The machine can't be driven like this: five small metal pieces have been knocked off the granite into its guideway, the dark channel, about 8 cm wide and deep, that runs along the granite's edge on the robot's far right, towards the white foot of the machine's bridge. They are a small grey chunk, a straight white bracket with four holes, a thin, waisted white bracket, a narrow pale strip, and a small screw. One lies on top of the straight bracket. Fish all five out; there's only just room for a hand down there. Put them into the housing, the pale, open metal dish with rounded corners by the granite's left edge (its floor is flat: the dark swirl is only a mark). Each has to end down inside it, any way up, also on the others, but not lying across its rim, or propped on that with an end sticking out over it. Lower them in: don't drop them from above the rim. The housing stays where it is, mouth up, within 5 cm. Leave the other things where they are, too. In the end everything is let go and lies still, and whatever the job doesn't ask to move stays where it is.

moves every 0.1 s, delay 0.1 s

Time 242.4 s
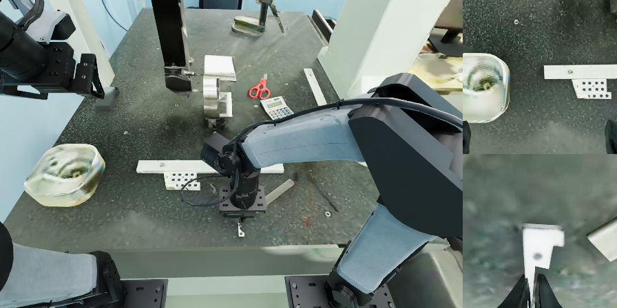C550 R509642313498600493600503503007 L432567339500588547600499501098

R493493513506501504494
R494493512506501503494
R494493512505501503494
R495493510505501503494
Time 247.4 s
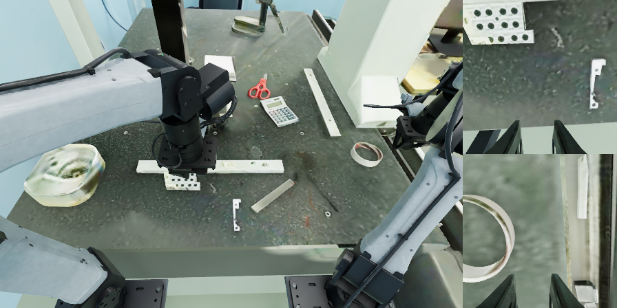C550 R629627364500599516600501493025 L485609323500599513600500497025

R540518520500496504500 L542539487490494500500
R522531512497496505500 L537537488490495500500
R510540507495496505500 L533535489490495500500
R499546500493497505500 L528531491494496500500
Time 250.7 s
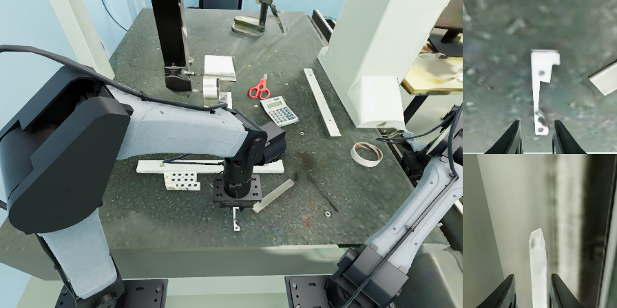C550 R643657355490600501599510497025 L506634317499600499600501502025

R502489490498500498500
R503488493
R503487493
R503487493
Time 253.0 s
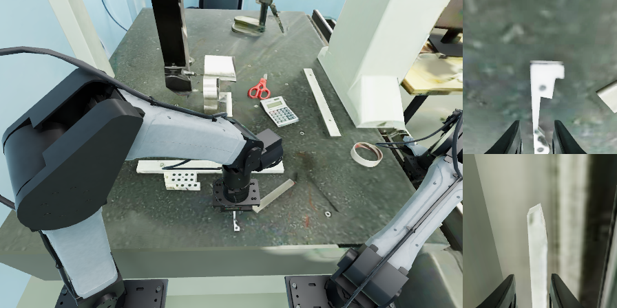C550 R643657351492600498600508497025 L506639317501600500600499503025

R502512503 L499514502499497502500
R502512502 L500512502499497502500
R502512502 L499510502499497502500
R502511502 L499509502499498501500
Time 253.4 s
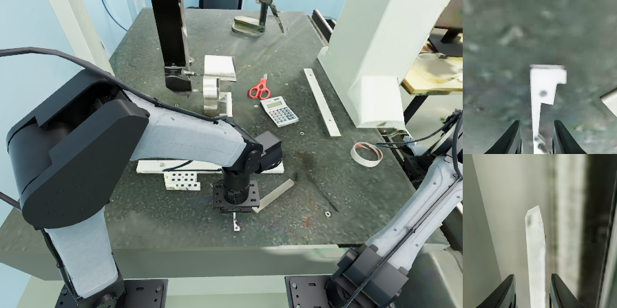C550 R643657352492600498600508497025 L506640317500600500600500503025

R502512502 L499509501
R502511502 L499509501498498501500
R502511502 L499508501498498501500
R502511502 L499505501
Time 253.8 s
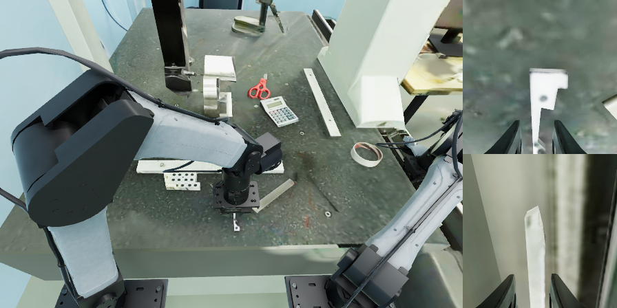C550 R643658352492600499600508497025 L506642317500600500600500504025

R501509502
R501504501
hold
R501498502
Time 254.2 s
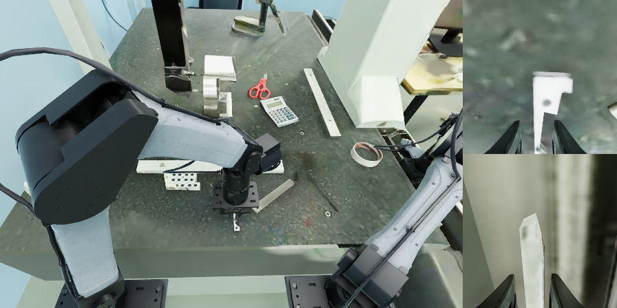C550 R643661352492600498600508497025 L506642318499600499600501505024

R501498501
hold
hold
hold
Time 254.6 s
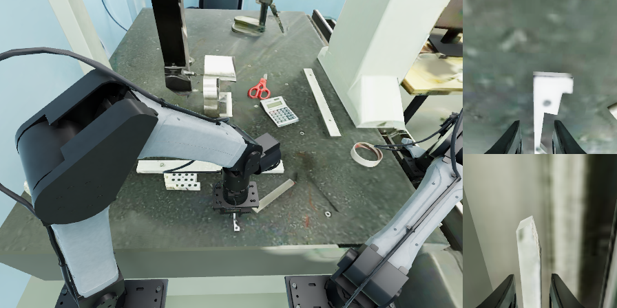C550 R644660352492600499600508497025 L506642318500600499600500505024

R499500499500499500483 L501501500500500500482
R499500499500499500483 L501501500500500500482
R499500499500499500491 L501501500500500501491
hold
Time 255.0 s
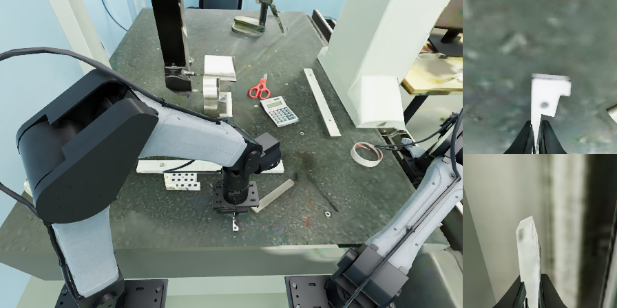C550 R644660352492600499600508498011 L506642318500600499600500506008

hold
hold
R500489499500500500490 L500491498
R500477499500500500490 L500482499
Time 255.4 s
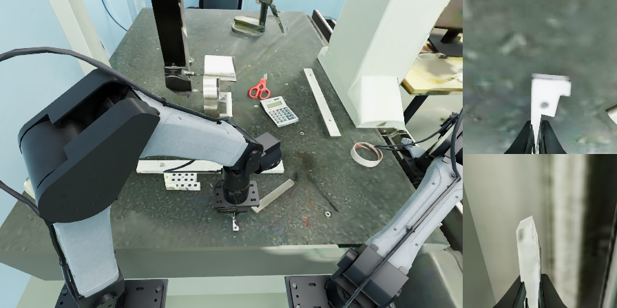C550 R644660352492600499600508498011 L506642318499600499600501506008

R501458499500500500490 L495469500500500500493
R502439500 L490457502501500500493
R497418500 L475452503501495499493
R489404498 L460448506502489498493
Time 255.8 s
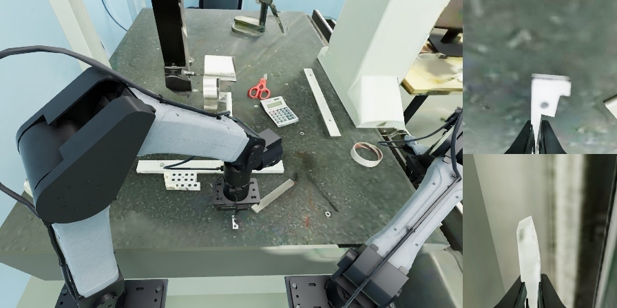C550 R644654352491600497600509498010 L505638318498600497600502507007

R463414489 L444455508502481499493
R443430483 L434466505500476500493
R422457478 L427478501498474502493
R416476481 L426483501498474501493
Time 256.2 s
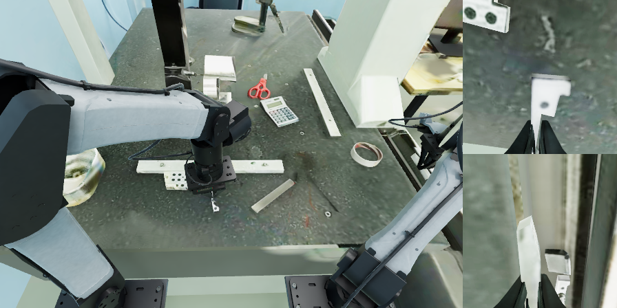C550 R635631348493600499600507499010 L489628324500600499596500528007

R419489484500501500491 L428484502500476500493
R426493488502502498491 L430484503501477500493
R429493490504503497491 L432484503501478500493
R428492490505504497491 L433485503501479500493
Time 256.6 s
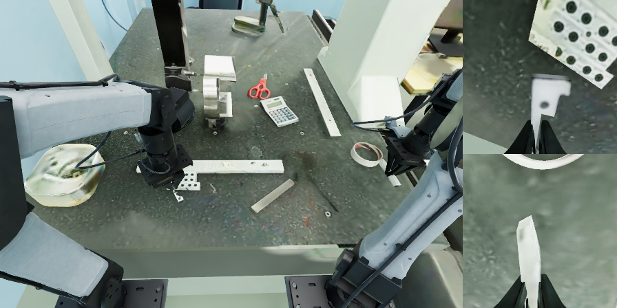C550 R606628340490599493599510503010 L465625328500600498581501558007

R427491489505504497491 L433486502501480500493
R426492489505505498491 L434486502501481500493
R425494488505506499491 L436484503501481500493
R424495486504507500491 L436483507502481500493
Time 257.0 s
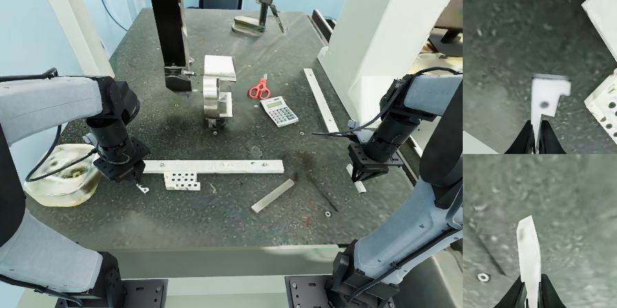C550 R581627334493600495600507506010 L442624330501600497561502579007

R424496485503507500491 L436483510502481501493
R424496485503508500491 L436485509501481501493
R423497484502509500491 L437485509501480501493
R423497483502510501491 L436485508501479501493
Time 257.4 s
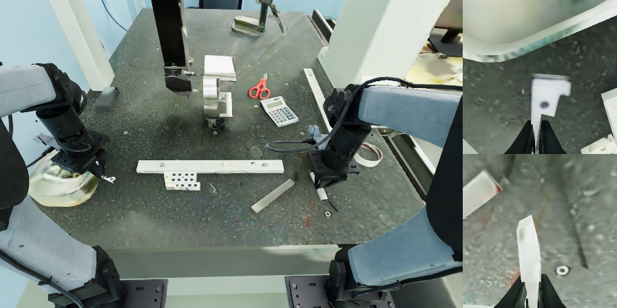C550 R555627328494600496599506510010 L420622334501600498537501593007

R424497483502511501491 L441489507501478501493
R424497482502511501491 L446492505500476501493
R427500483502511501491 L458498503500481500493
R428504486502511501491 L465502502500487500493
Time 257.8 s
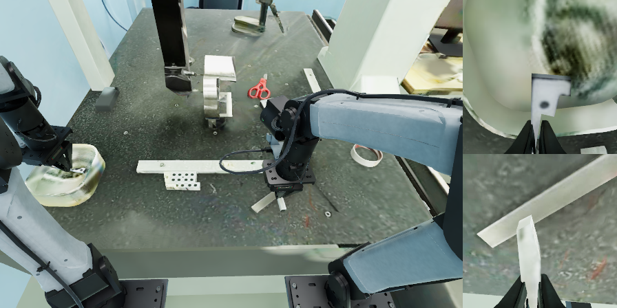C550 R530627321495600496599505512010 L400623338501600499512501599007

R439510493503512501491 L477510501501493501493
R447515497503511502491 L484517502501497501493
R465519502504510502491 L491516503502499502493
R476521506504508503491 L495516501
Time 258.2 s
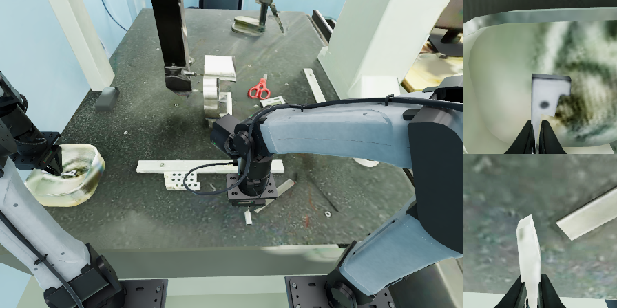C550 R512632315496600494600504508010 L392629339503600498504502600007

R485518508504506503491 L497512500
R492519505503505502491 L497509500502500502494
R494512503502503501491 L497504500502500502494
R495506503502502501491 L498499499
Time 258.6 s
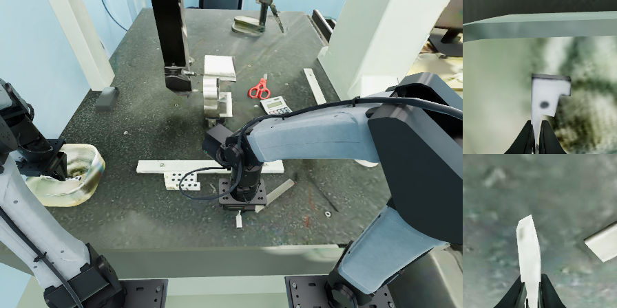C550 R509638316494600496600506503010 L392635339503600498504502600007

R495502503 L498495499
R496501501 L498494498
R498501500 L499494498
L499494497
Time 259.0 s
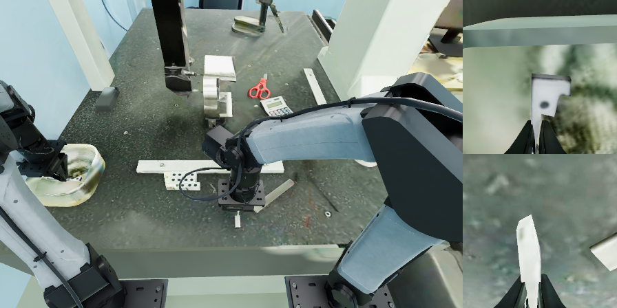C550 R508639317493600497600507503010 L391636340502600499503501600007

L500494497
L500494498
L500494498
L500494499
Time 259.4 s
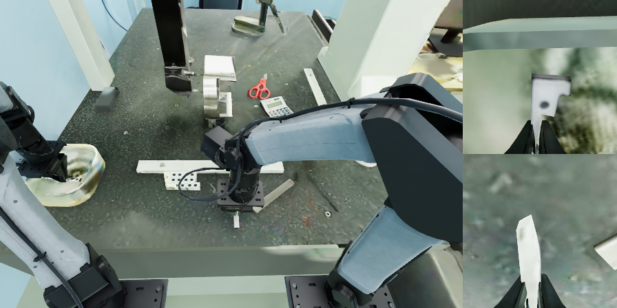C550 R507639317493600498600507502010 L391636339502600498503502600007

L500494499
L500494499
L500496499
L501499500
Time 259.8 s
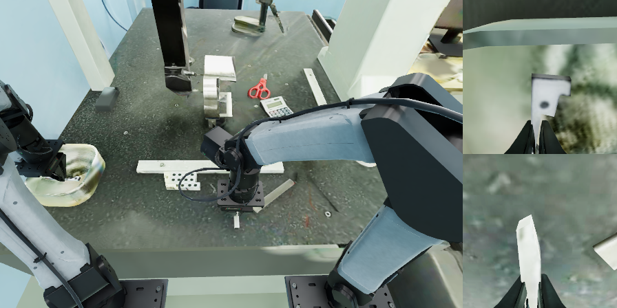C550 R507639317493600498600507502010 L391635339501600499503501600007

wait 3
R500502500 L500503500
R500504500 L500505500
R500505500 L500506501
R499505501 L500507501
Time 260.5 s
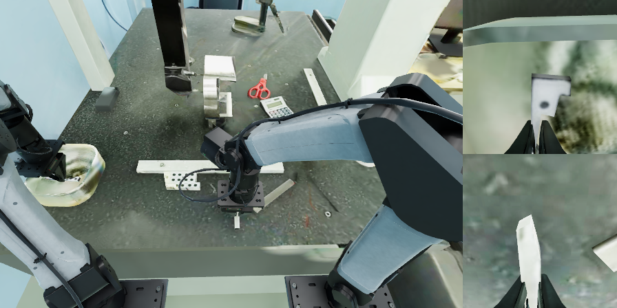C550 R508640317494600498600506502010 L392635338502600499503501600007

R499503501 L498506503
R499502501 L498506503
R499501501501500500514 L498505503501501501514
R499500501501500500511 L498505503501501501508
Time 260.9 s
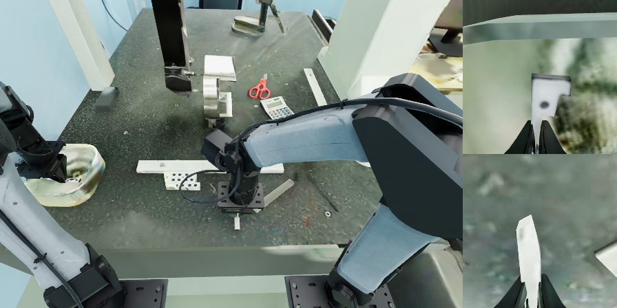C550 R508641317494600498600506502011 L392635338502600498503502600008

R499500501501500500509 L498505503501500500506
L498504503
L498503503
L499503502
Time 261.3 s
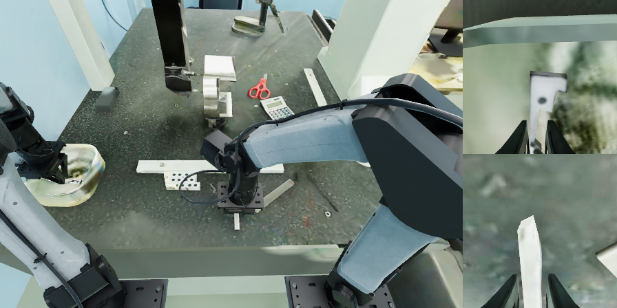C550 R508641317494600498600506502021 L391636338501600499504501600015

L500503501
R501488500 L500493501
R501476500 L501483500
R515462500500500500504 L502469500
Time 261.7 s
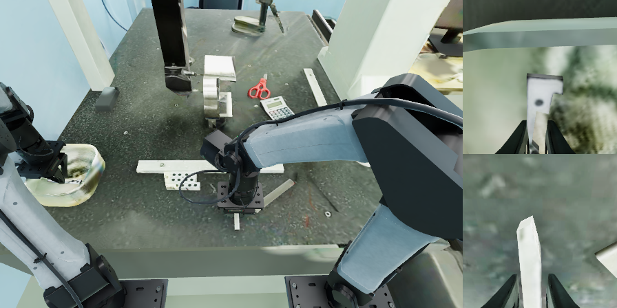C550 R508641316495600498600505502021 L391635339501600500504500600015

R526450502 L503457500
R551454501 L520453496500505500515
R571465500 L537453491500511500515
R585482496498497498500 L557465486500519499508
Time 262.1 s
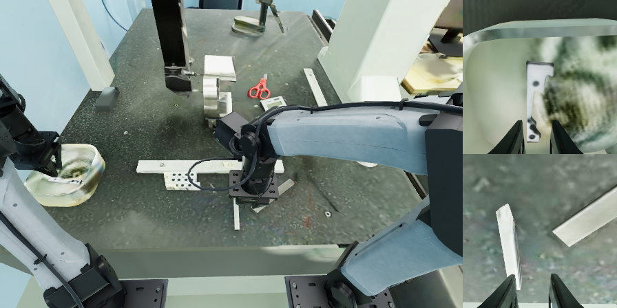C550 R517629318492600501600508499025 L392626339500600500505500600025

R588493490496494496500 L570480484498526499500
R585497489496491497500 L576495481497529498500
R582497491498489498500 L574500482498529499500
R582496492499488499500 L571500484499528500500
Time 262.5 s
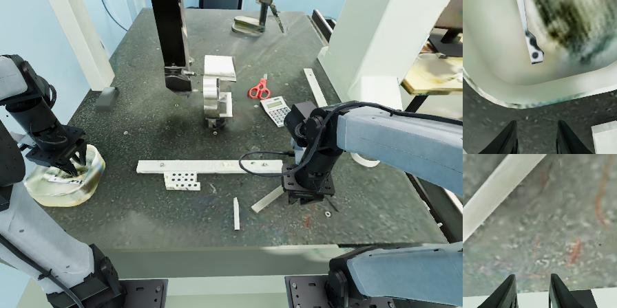C550 R546627318495600499600505492025 L413621335501600499530501595030

R580496493500487499500 L569499487501527500500
R579496494500486500500 L568499490502527500500
R578496496500485500500 L567501489502526500500
R579495500500485500500 L568501489502525500500
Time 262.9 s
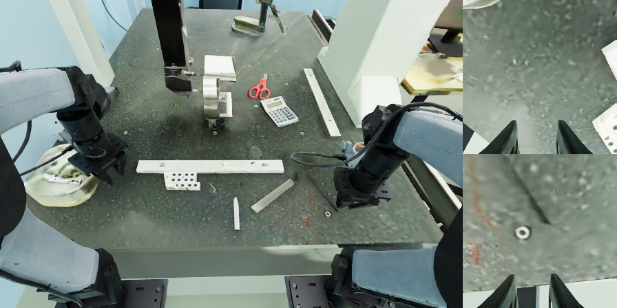C550 R574627315496600498599504489025 L436622330501600497560502580030

R580493504502485499500 L568501488502524500500
R582493506504486498500 L568501488502523500500
R583493506504487498500 L567502488502522499500
R584494506504488498500 L566502488502521499500
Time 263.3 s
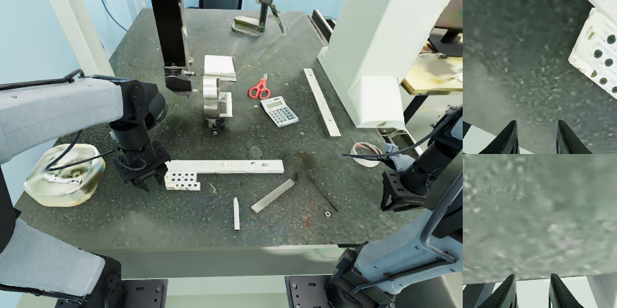C550 R600627315495600496600504493025 L459623326500600498582502557030

R584494505503490498500 L566504488501521499500
R582498504503491498500 L568506489500522500500
R579502503502492499500 L571504492501523499500
R564513501502493500500 L567504495502524498500
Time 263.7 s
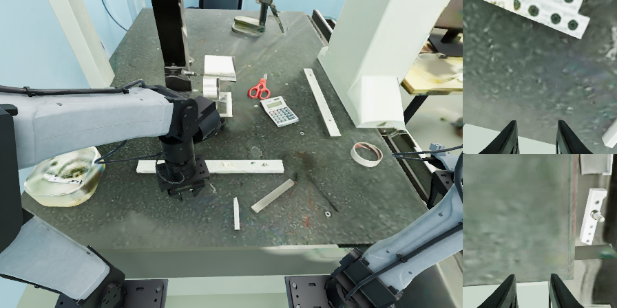C550 R629628316499600497600501496025 L480626320498600497595503530030

R551521499501494501500 L562506495502525498500
R530533498501495501500 L551511495501518498500
R520540501502496500500 L545515496501513498500
R511538502503496499500 L532518498501507498500
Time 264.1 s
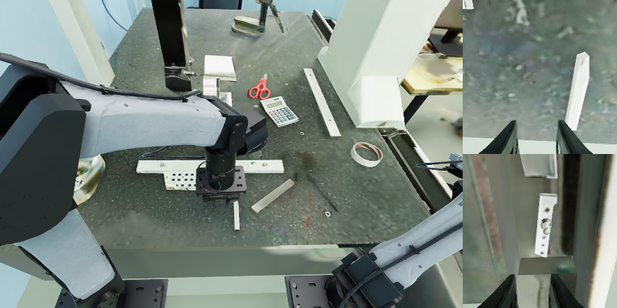C550 R644637315498600496600502499025 L499629318498600498600502506030

R507537502503497500500 L525520499501503498500
R505523501503498500500 L516512501
R506511502503499499500 L511506500
R504503501 L507501499
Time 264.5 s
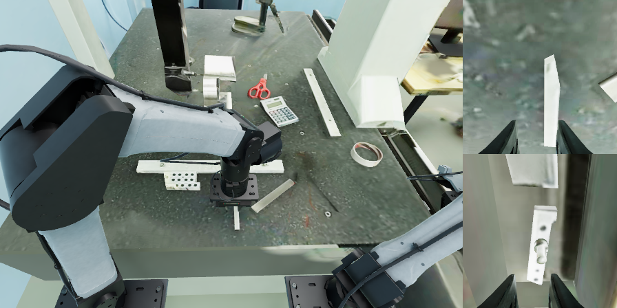C550 R645647315498600496600502502025 L505635318498600498600502501030

R503500500 L505501497
L504501497
L504501497
L503501497
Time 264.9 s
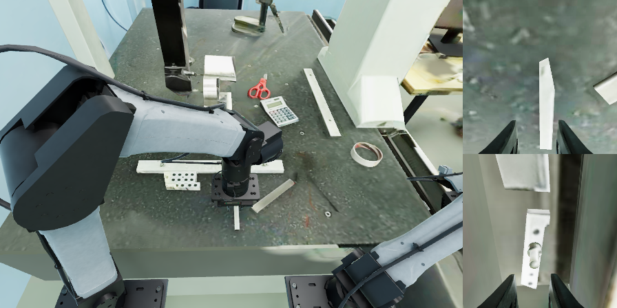C550 R647648316500600497600500502025 L505635318499600499600501502030

L502500498
R498500501
R498500502
R498500501
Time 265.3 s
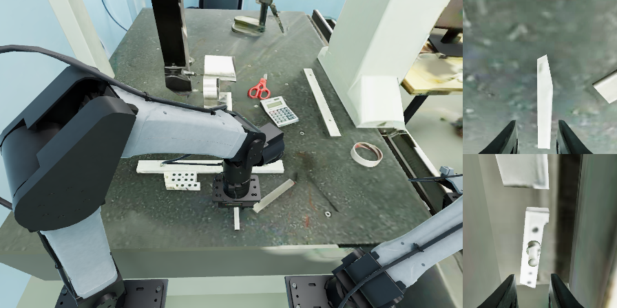C550 R647648315499600498600501502025 L506635317499600499600501502030

hold
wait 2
R498506500 L502505500
R497510501 L503509500501501500500
R497511501 L503510500
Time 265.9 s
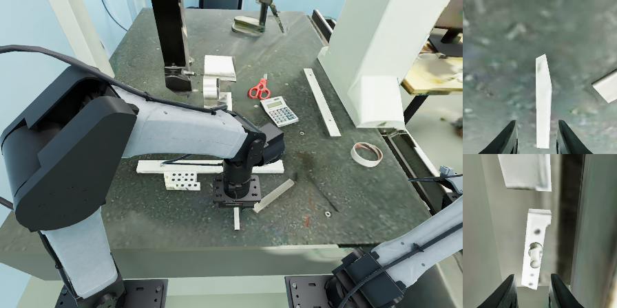C550 R646648315499600499600501502025 L506636317499600498600501502030

R500512503 L502510500
R502512504 L500510500
R503512504 L499511499
R502512503 L497513498
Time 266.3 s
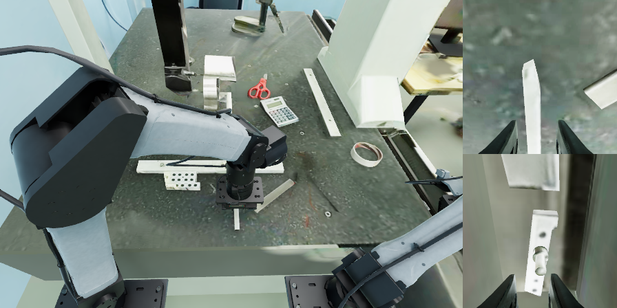C550 R645651315498600498600502502025 L508637318500600499600500501030

R502512503 L496513497
R503511503 L495512498
R504509504 L496510498
R504507503 L496508498
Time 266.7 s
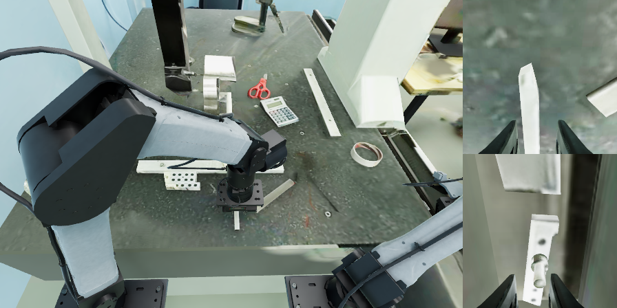C550 R646653315498600498600502502025 L508640318500600499600500501030

R503504503 L495506498
R504502503 L495505498
R503502504 L495505498
R503502503 L495505498
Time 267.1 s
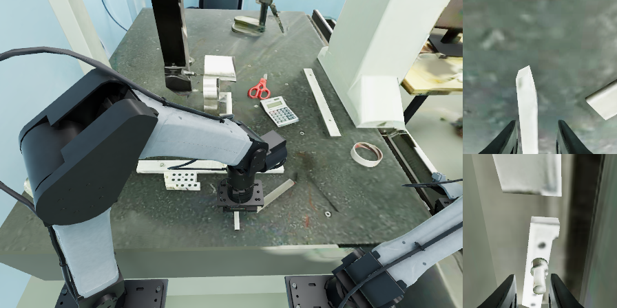C550 R646654315498600498600502502025 L508640318501600500600499501030

R503502503 L495504498
R502501503 L497503499
R502500502 L498501500
R502499502
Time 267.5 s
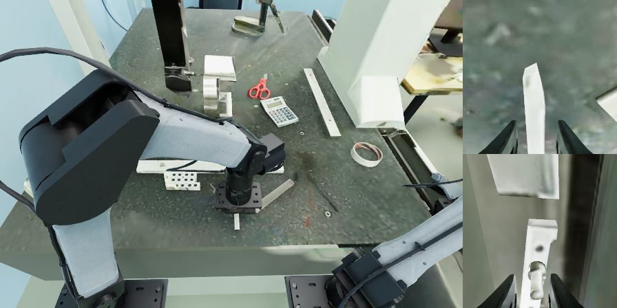C550 R646655315498600498600502502025 L507641317500600499600500501030

R502499502
R501499502
R501499502
hold
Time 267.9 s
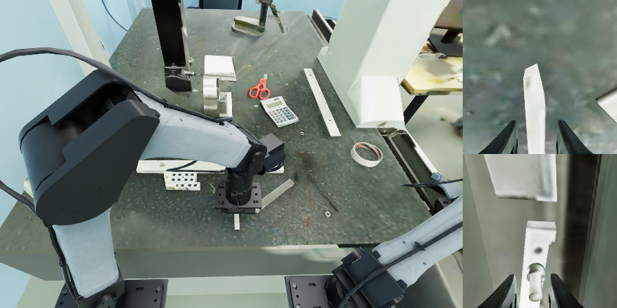C550 R646655316498600499600502502025 L507642317499600499600501501030

hold
hold
hold
hold
R500500499500500500482 L500500500500501500478
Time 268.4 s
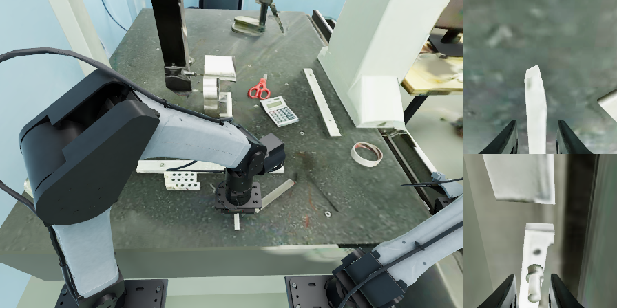C550 R646655316499600499600501502025 L507642317499600499600501501030

R500500499500500500482 L500500500500501500478
R500500499500500500492 L500500500500501500489
hold
hold
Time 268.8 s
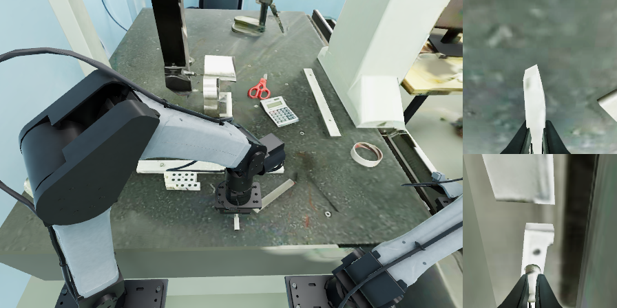C550 R646655316499600499600501502007 L507642317499600499600501501011

hold
R500488499500500500493 L500490500499500500490
R500477499500500500493 L500479500500500500490
R499457499500500500494 L493466502500500500490
R499439499 L488454506
